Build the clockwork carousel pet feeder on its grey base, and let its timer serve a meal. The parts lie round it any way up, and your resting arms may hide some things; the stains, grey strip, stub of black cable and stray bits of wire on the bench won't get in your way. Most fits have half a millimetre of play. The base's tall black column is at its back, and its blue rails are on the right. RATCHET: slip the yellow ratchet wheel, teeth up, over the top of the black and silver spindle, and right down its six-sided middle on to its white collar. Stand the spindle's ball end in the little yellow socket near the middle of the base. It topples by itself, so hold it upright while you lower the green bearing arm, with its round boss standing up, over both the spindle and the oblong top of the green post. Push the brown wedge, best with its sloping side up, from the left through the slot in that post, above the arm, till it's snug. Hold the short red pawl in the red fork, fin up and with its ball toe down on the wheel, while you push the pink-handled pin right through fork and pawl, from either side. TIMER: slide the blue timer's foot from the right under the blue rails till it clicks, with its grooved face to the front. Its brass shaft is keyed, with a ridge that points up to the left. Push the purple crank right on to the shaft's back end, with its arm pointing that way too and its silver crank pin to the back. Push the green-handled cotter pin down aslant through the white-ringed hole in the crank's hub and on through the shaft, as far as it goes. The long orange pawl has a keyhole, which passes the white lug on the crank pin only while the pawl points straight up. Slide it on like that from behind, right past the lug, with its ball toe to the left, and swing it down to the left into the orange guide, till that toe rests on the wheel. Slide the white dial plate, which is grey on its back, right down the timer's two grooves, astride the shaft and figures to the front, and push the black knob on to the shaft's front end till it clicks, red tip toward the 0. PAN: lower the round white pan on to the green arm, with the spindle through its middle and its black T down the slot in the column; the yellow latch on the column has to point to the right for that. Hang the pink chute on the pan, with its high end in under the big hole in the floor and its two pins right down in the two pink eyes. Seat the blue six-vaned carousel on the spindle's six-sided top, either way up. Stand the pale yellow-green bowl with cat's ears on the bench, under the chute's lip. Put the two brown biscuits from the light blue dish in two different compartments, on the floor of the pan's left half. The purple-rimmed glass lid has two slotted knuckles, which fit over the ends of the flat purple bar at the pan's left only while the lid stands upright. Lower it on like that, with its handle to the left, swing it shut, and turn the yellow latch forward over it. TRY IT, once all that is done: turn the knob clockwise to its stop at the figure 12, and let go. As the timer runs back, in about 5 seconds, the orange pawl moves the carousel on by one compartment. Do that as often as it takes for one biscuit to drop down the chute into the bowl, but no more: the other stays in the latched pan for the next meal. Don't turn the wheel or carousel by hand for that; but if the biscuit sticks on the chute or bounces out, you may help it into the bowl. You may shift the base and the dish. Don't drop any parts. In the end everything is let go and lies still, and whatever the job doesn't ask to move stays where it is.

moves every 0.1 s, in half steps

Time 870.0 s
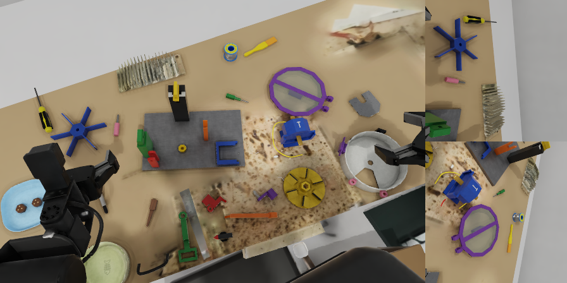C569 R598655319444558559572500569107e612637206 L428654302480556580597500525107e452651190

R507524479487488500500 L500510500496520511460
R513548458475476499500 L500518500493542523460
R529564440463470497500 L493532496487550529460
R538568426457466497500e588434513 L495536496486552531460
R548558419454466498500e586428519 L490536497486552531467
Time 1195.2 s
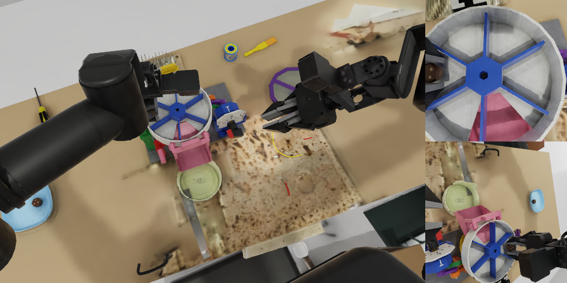C569 R528637314428569495492499600017e640577279 L461665335500599517513517402025e428587253

L503500499501500498507
L501500498500500500505
hold
hold
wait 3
L499482497
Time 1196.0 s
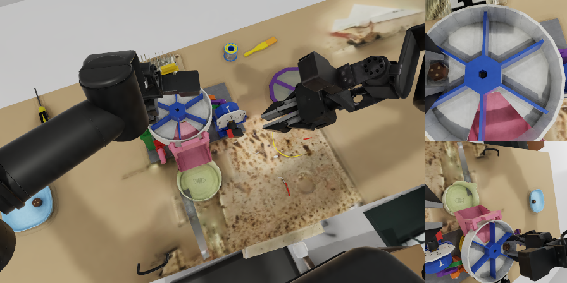C569 R528637314428569495492499600017e640577279 L461665334500599517513517402031e427587253

L499466496
L499448496
L500438494
L499458497
L500484500
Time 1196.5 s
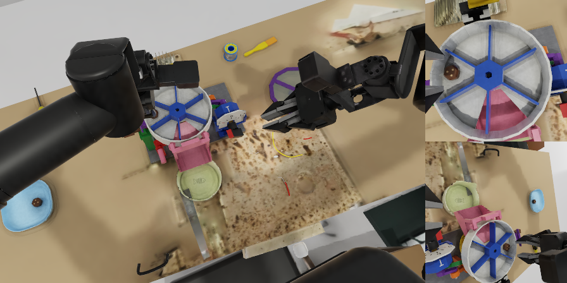C569 R528637314428569495492499600017e640577279 L461655333500598517513517402031e425582252

hold
hold
L460504494497484495516
L420510488496470492516
L389518480496460492510
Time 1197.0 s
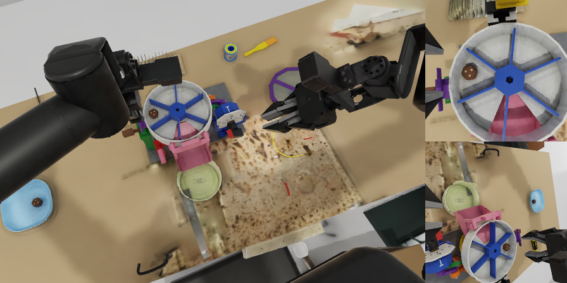C569 R528637314428569495492499600017e640577279 L451656331500599516527515405045e422583248

L389524474496460492500
L387528467495460494500
L391530460495458494500
L393534454495458494500
L396536451494460494500
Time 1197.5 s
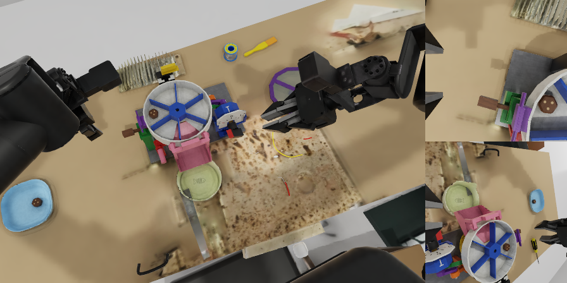C569 R528637314428569495492499600017e640577279 L422664321500599512560509421046e413588238

L400540444493462496500
L403540441495462496500
L408544433495462496500
L408544432494462498500
L416548426492462498500e486534458
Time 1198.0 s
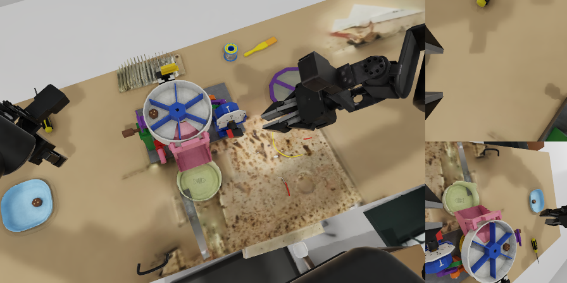C569 R528637314428569495492499600017e640577279 L398674305499600507584504445046e407593227

L419548422494462498500e488536457
L425552418494464498500
L426552416492464498500
L436548423492468498500
L447542429494472498500
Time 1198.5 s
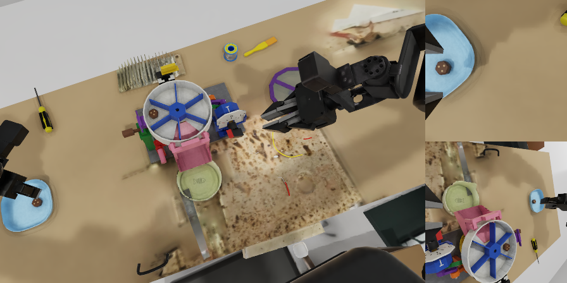C569 R528637314428569495492499600017e640577279 L380686285500600501596501473046e405599218

L473524460498484499500
L490508484498494499500
hold
hold
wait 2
L497514501
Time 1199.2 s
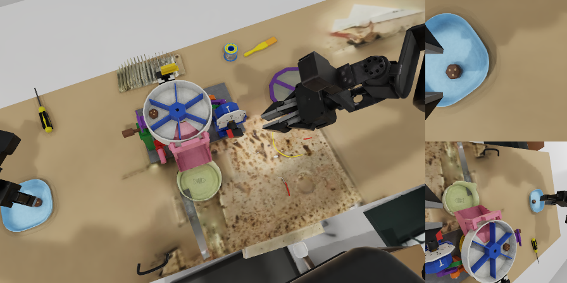C569 R528637314428569495492499600017e640577279 L377689282500600500597500478046e405601217

L497528501
L501540498
L501542498
L501542498
L501542496
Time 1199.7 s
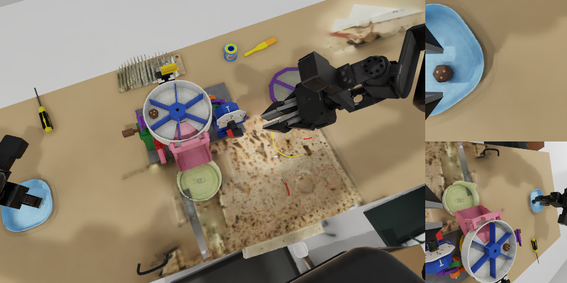C569 R528637314428569495492499600017e640577279 L377698282500600500597500478046e407605219

L501534496
L503526499
L502514501
L500506500
L500502500
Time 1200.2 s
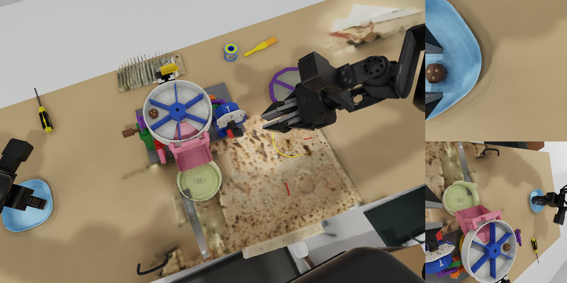C569 R528637314428569495492499600017e640577279 L377702282500600500598500478046e408607220

hold
hold
L502502501502500501460
L502502501502500501460
L499502496500500500467
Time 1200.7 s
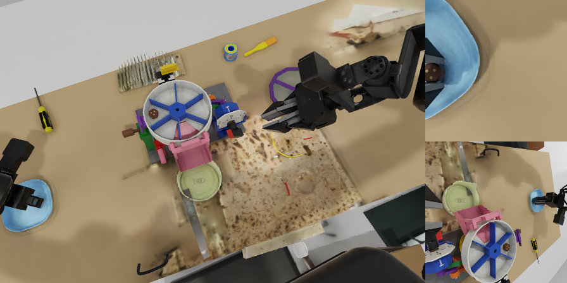C569 R528637314428569495492499600017e640577279 L377702282499600501597501478024e408607220

L499502496500500500478
L499502497500500500478
L501502498500500500478
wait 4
L499484497
L501466498
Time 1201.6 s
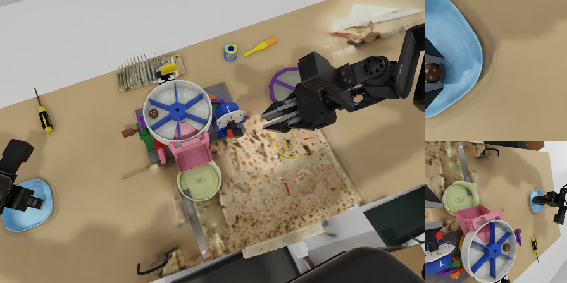C569 R528637314428569495492499600017e640577279 L377700281499600500597501478024e407606219

L497438503
L498422506
L496448505
L496482505
hold
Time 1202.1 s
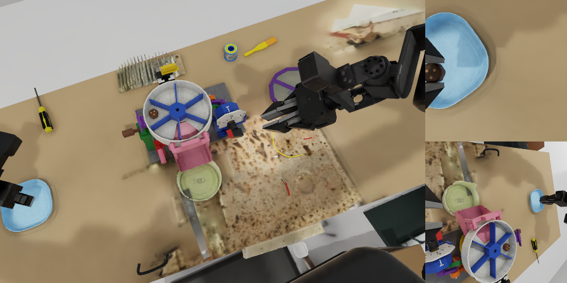C569 R528637314428569495492499600017e640577279 L377690282499600501597501478024e405601217

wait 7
L524474518
L548448534
L578434560503496497490
L588434567505490497490
L596438574507482498490
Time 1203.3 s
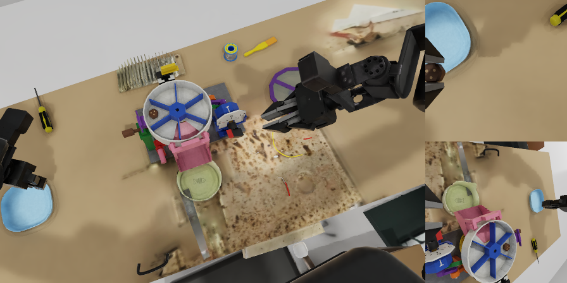C569 R528637314428569495492499600017e640577279 L393677292500600501599500485023e407598224

L597440572508474496490
L593438573508470496490
L594434573505464497490e534460567
L614430584506460495490e538472566
L623424595508454496490e537478557
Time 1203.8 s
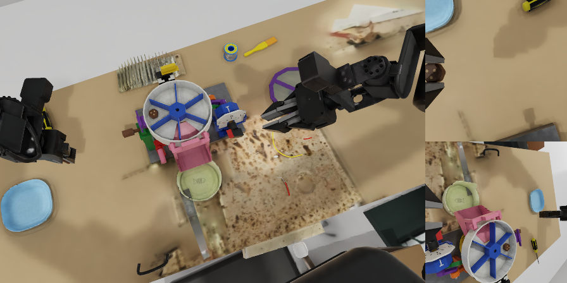C569 R528637314428569495492499600017e640577279 L412668306502600506600498504023e412593236

L632420600508448496490e533484548
L636418601506444495490e532490544
L638424595503442497490e533494542
L637438585501446496490e537496543
L627460571502460494490
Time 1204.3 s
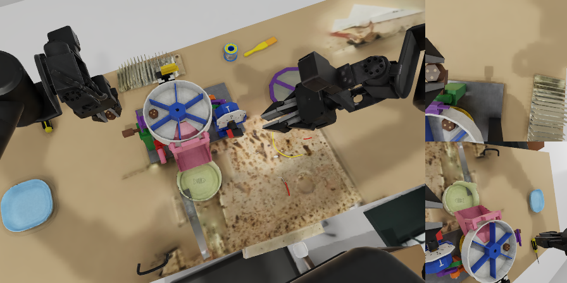C569 R528637314428569495492499600017e640577279 L442653328500599513589494544023e420591246

L607470567506466495490
L603480568506468495490
L609492567506470495490
L585520551503484499490
L560542537
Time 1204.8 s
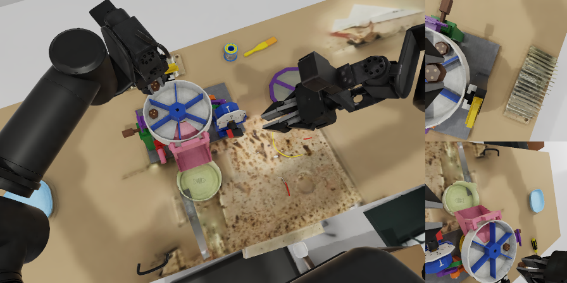C569 R528637314428569495492499600017e640577279 L465651345499598518576489563023e434592257

L524534518e533498521
L508514502e508494507
L494500500
hold
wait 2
L499520504501498498490
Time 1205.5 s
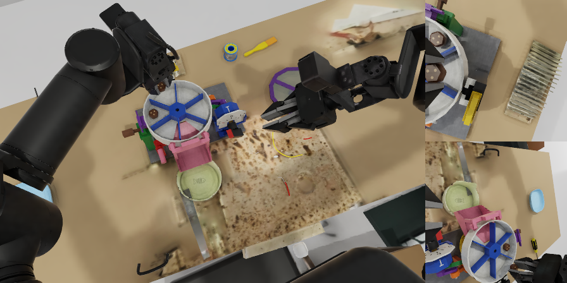C569 R528637314428569495492499600017e640577279 L467654347499598518576489564023e438593259

L500538508
L501546504
L503540503
L501530503
L502524501
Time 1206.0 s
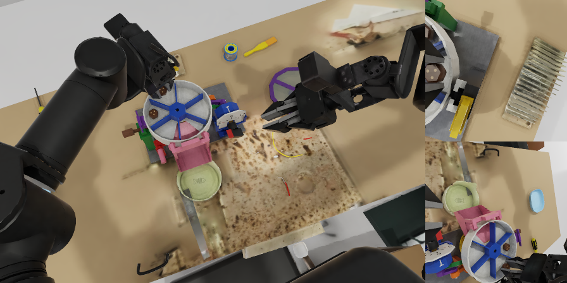C569 R528637314428569495492499600017e640577279 L467663348499598518576489565024e441595260

L503514499
L503508499
L503504499
L503502499
L503502499
L503502497
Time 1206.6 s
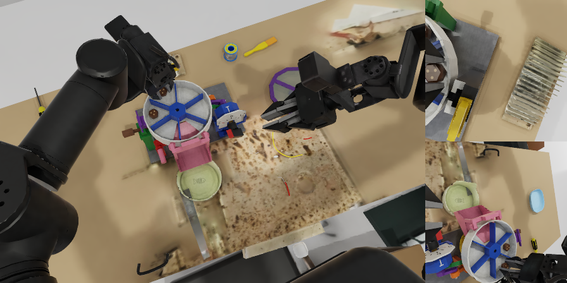C569 R528637314428569495492499600017e640577279 L467664348499598518576489564024e442595260

L503502497
L503504499
hold
hold
L503502499
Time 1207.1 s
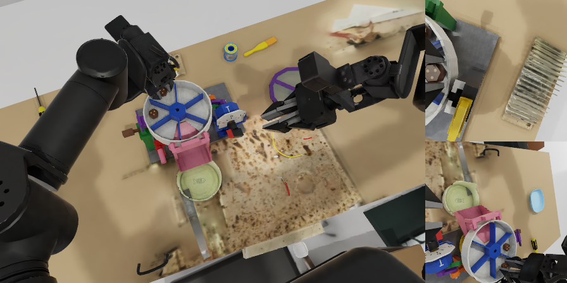C569 R528637314428569495492499600017e640577279 L467664348499598518576489565024e442596260

L503502499
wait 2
R500500500500500500540 L503502499500500500514
R500500500500500500540 L503502499500500500508
R500500500500500500540 L501500498500500500506
R500500500500500500523 L500500500
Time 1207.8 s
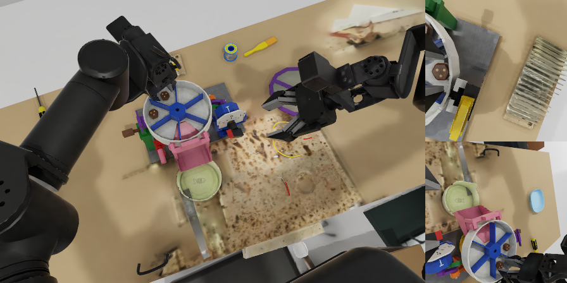C569 R528637314428569495492499600064e640577279 L467664348499598518576489564031e442596260

R500500500500500500512
hold
hold
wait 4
L499484496
L500468494
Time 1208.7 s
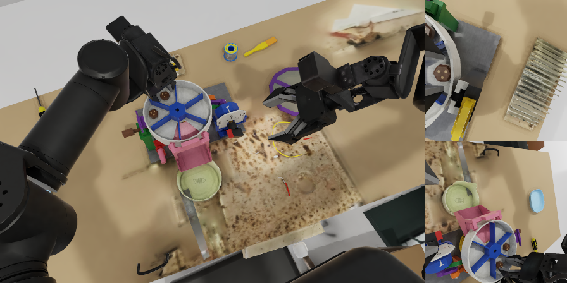C569 R528637314428569495492499600072e640577278 L467663347499598517576490565031e441595260

L500448494
L500436494
R519526512504516495500 L469456486
R541554523507530492500 L438482478
R568568530502530492500 L404498466
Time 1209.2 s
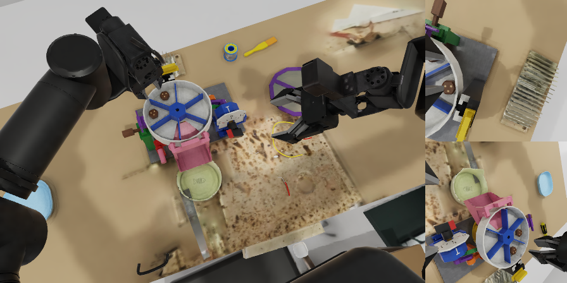C569 R534644318431572508506495600072e642581274 L458654343499598518576489564031e432592255

R587570538500526494500 L399496462
R595568546499524496500 L390496462
R596566547497522495500 L392496462
R598564549496520492500 L390494462
R597564551496518492500 L389494461
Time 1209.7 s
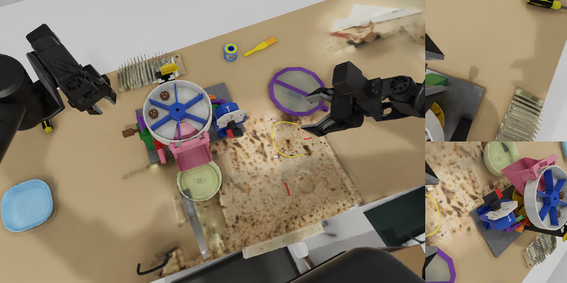C569 R558660331438576520524494597072e647590262 L431654333499598518576489564031e418591244

R597564551497518495500 L389494461
R599564552495518494500 L390494462
R601566552494516492500 L411496470
R598564556495516490500e492498525 L428496475
R593566556491516489500e486486546 L464496489
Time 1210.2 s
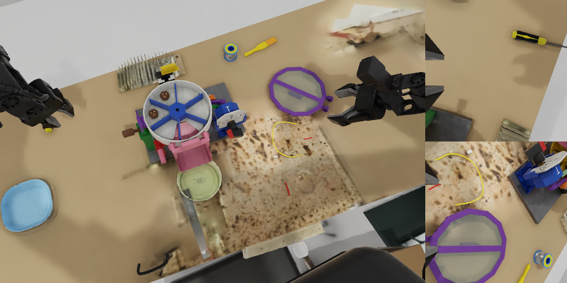C569 R582676345446580526538496592072e646589265 L410654325499598518576489564031e413589238

R587562563491516489500 L484494497
R565556560490514486500 L500496500
R544554547486514483500
R527536521490504484500
R513520498496500492500
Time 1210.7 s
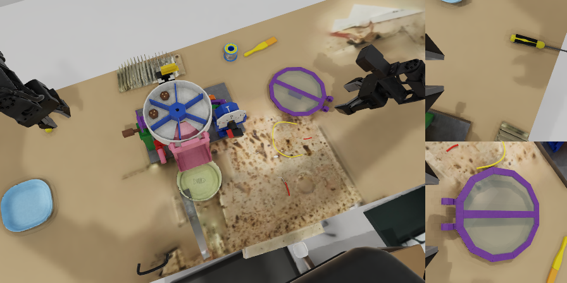C569 R593687356456586524548500588072e635577286 L409654324499598518576489564031e413588238

R503506497
hold
hold
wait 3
R493512502
R488524505498498499500
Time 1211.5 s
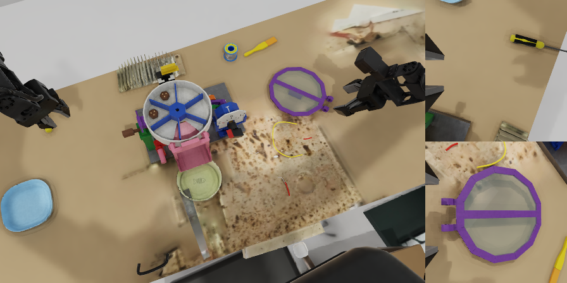C569 R593689356456586524548500588072e634578287 L409654324499598518576489564031e413588238

R483532507
R483536507
R484538505
R485538508
R487530507
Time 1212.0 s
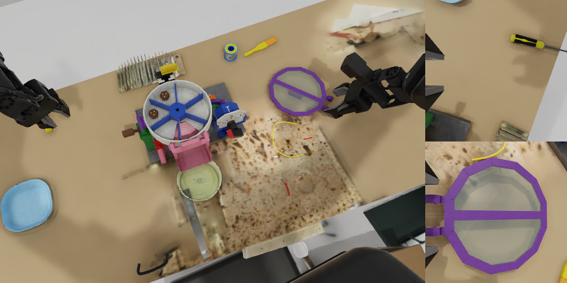C569 R588697358456587523548500588072e626581295 L409654324499598518576489564031e413588238

R488524505
R492512504
R495502503
R499498504
R499498504
R499498504
R499498504
R499498504
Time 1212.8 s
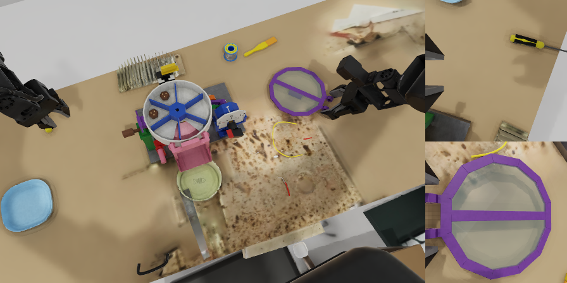C569 R588700359456587523547500588072e624582296 L409654324499598518576489564031e413588238

R497498501
hold
R497500501499500502460
R497500501499500502460
R500500500500500500460
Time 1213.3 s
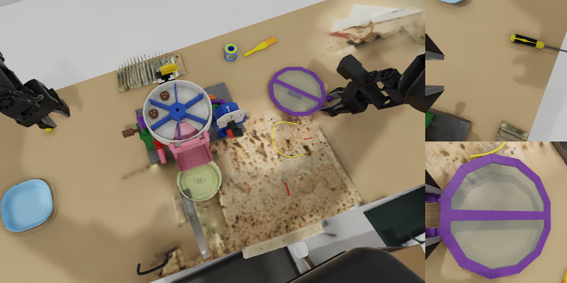C569 R587700359456587523547501588050e624582296 L409654324499598518576489564031e413588238

R500500500500500500460
R500500500500500500460
R500500500500500500460
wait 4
R500484500
R500468500
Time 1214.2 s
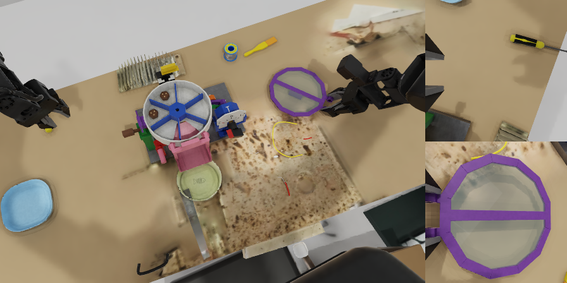C569 R588698358456587522547501588050e625581296 L409654324499598518576489564031e413588238

R497442503
R496428505
R493450508
R493480508
hold
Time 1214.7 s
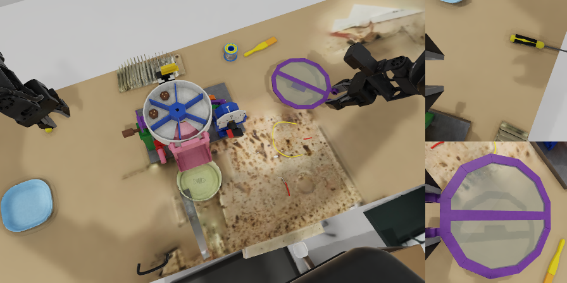C569 R587688359456587523547501588050e631577290 L409654324499598518576489564031e412588236

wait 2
R485460495501506503490 L504498501517510493500
R469420490500510506490 L508496502534520485500
R430396489501518523490 L513492493541524481500
R405396487504524535490 L527488494544526478500
R393410475500518546490 L537484490546528479500
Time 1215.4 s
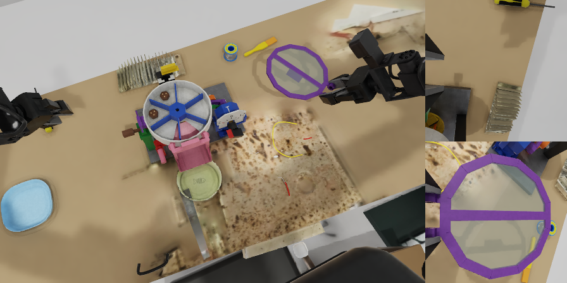C569 R575671354446579529559511580050e640579278 L413650325521585549582458539031e404591222

R384414474498512554490 L543482490546528481500
R386426471497502556490 L550478488546528481500
R386436469499494558490 L555476490546526479500
R398454464496486553490 L560476487544526480500
R441482473497486529490 L537492490524516489500
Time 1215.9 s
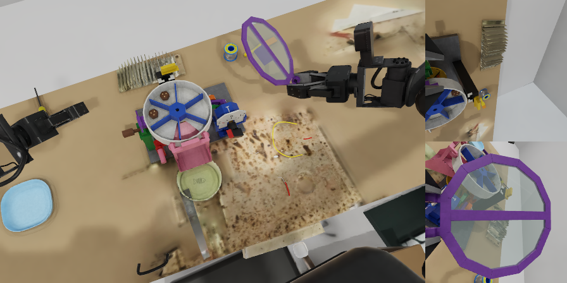C569 R546652347414544525544540581050e638579280 L426643324548553570576436496031e401595206

R435492465499482529490e453480563 L538488493524516489500
R408474461502474547490e434508576 L558470497541524483500
R391474453503464549490 L570472490546528481500e508540482
R388484450506458542490 L572474491544526478500e512548495
R383482451510456541490 L573472495545526476500
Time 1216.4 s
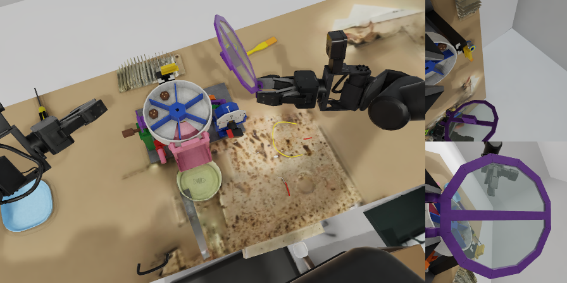C569 R522643337400505498500545589050e620581299 L442634323570514570559434454031e403603204

R380478454512462535490 L572474497544528478500
R380480454511468526490 L566476502544528480500
R379478458507482513490 L563478507546526479500
R378480460503494503490 L562478511546526479500
R401488461e452516512 L551486512539524481500
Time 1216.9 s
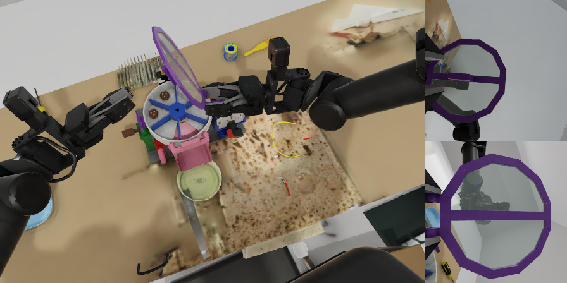C569 R492639327402491480478537590050e599589309 L459625323585473545530454416031e411615215

R416494467e460524508 L540486514534520484500
R457502484 L520496510518508491500
R486498491 L506504508e516514509
L495504503
hold
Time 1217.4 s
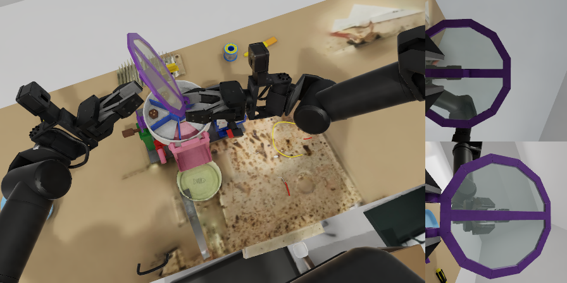C569 R484639324403490479477537590050e594591310 L463624325586463537523463410031e417621222

hold
L502504501
L502504501
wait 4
L513494504
L528486511503500499500
L538480512
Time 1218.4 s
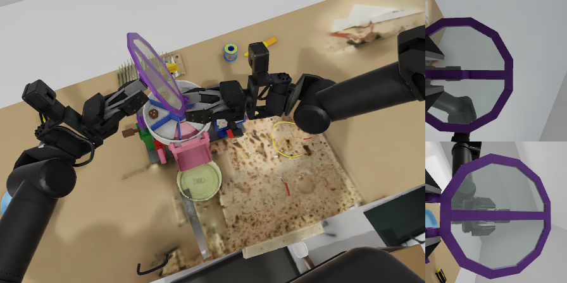C569 R484638324403490479477537590050e594591310 L466623326585463537523463410031e418621223

L538478512
L531480510
L525484508
L513490504
L506494502
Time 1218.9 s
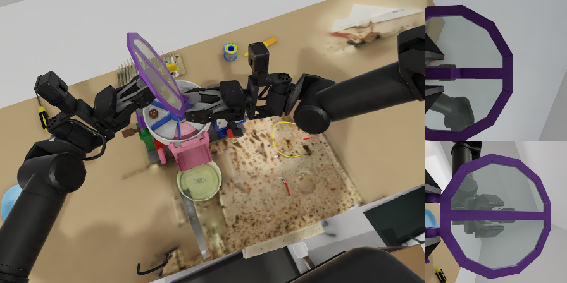C569 R484638324403490479477537590050e594591310 L472620328585462537523463410031e419621225

hold
hold
L500498500500500500469
L500498500500500500469
L500500500500500500482
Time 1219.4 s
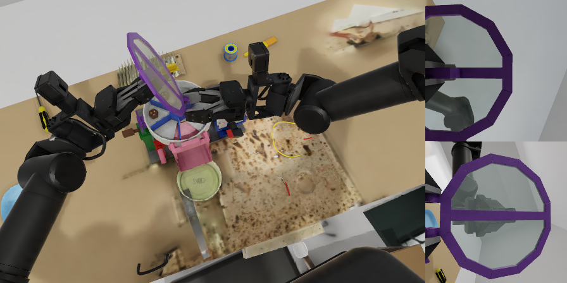C569 R484638324403490480477537590050e594591310 L472620329585462537523463410012e419621225

L500500500500500500489
L500498500500500500489
L500498500500500500489
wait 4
R500500500500500500514
R500500500500500500514
R500502500500500500512
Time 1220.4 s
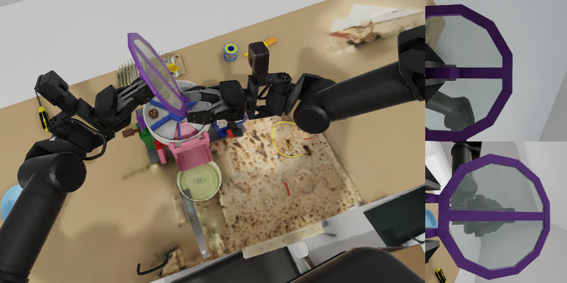C569 R484638324403490479477537590061e594591310 L472620329585463537523463410012e419621225

hold
hold
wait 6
R518502503
R534504506
R554506515
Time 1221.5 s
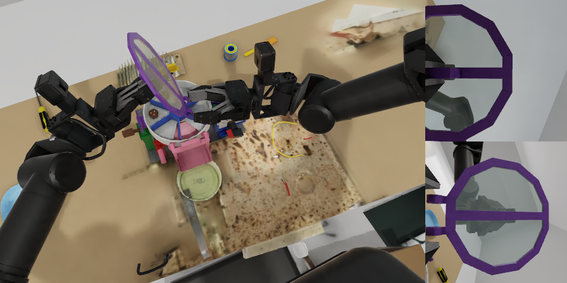C569 R488639325403490479477537590063e597591309 L472620329585463537523463410012e419621225

R563506513
R539504510
R511502504
hold
hold
R514504490509512492500 L484510499507498511490
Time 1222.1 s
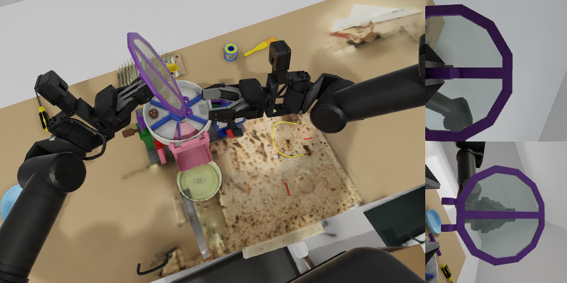C569 R495640326402492481480536591063e603590307 L472620328586463536523465409012e419621225

R527510479516524482500 L467518498514496523490
R561522460517530480500 L446530500516494536490
R579528443519530481500 L438534497519494541490
R589536436517530480500 L434536496518494543490
R589532436516528482500 L435538492516494543490
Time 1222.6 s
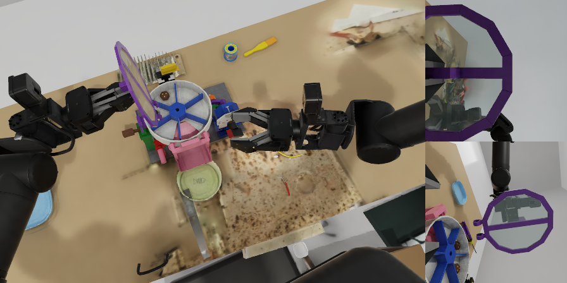C569 R512648313401511508510519598063e619585299 L458627327593488535534490407012e415616225

R587532437517530480500e594502427 L444532493512496535490
R584534438517532478500e597506411 L454528492508498528490
R560518462516530482500 L478518497503500516490
R534510479516526484500 L492508500
R511498491509514492500
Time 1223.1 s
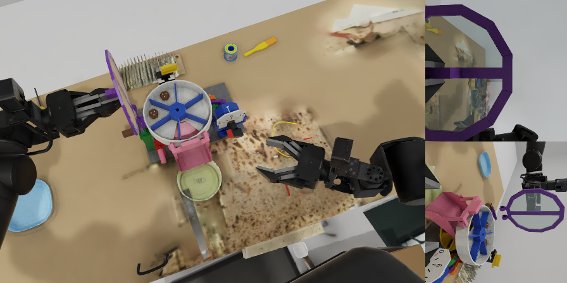C569 R527654302409524534535500594063e636585284 L451631326593501536536501407012e413613224

R503498497
hold
hold
hold
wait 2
L502506501501498498490
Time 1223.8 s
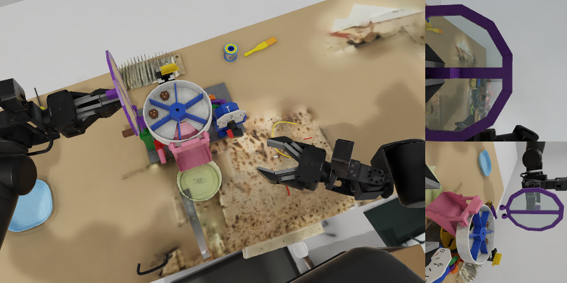C569 R527654302409525535536500593063e637585283 L451632326593501536536501407012e414614225

L502512501
L503518499499500496490
L501520498
L500520500
L500518500
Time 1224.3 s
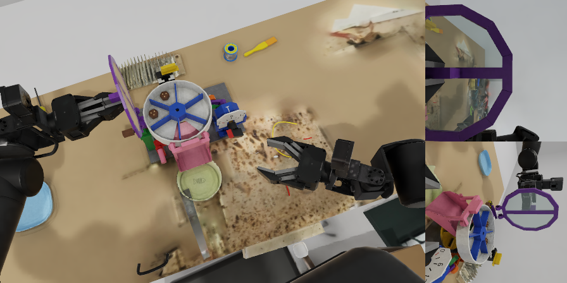C569 R527654302409525535536500593063e637585283 L451636326593499537537501407012e415616226

L500518500
L501518498
L501512498
L501506498
hold
